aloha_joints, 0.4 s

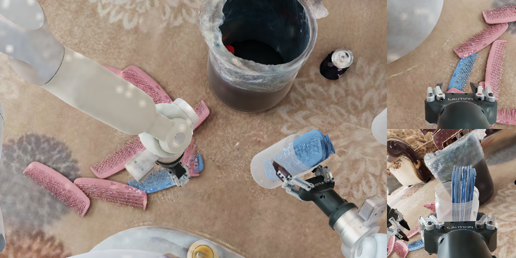R joints -63 66 11 69 31 -6 -45, 426 -81 153, 48 79 -37, 62 -61 -50, 86. L joints -10 -58 101 -92 51 -22 38, 294 156 92, -7 1 -100, 36 93 -1, 65. Camera 107 6 1215, 26 12 -96, 41 -91 0
[-0.182, -1.013, 1.764, -1.609, 0.882, -0.392, 0.659, 0.65, -1.096, 1.150, 0.198, 1.201, 0.543, -0.109, -0.790, 0.85]

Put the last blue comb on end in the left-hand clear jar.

[-0.114, -0.962, 1.906, -1.598, 1.390, -0.338, 0.444, 0.66, -1.096, 1.150, 0.198, 1.201, 0.543, -0.109, -0.790, 0.44]
